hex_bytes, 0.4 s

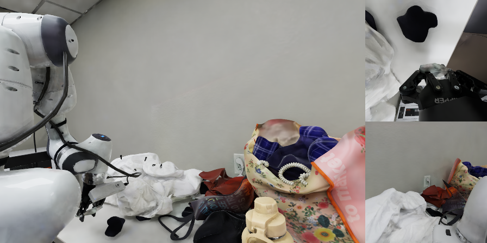R -413 354 803, -33 92 20, -57 -2 -82, 45. Camera 427, 0 1 100, 100 8 0

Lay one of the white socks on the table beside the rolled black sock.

83080191B80280B80CA4A
